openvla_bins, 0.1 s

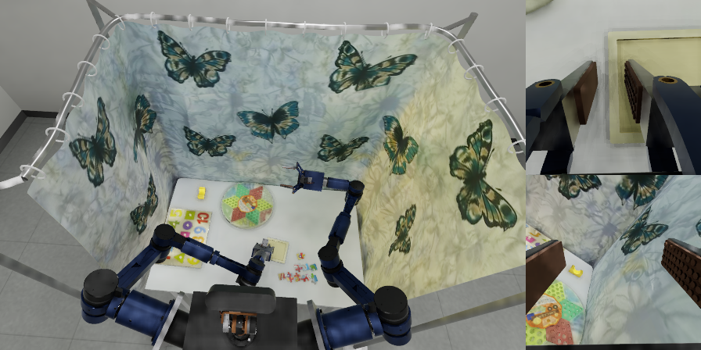R 83 4 1291, -99 -14 9, 13 -98 -12, 75. L 14 344 1417, 11 3 99, 97 21 -12, 23. Camera 1390, 2 -57 -82

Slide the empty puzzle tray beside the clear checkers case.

128 128 128 128 128 128 255 128 128 129 128 128 128 75
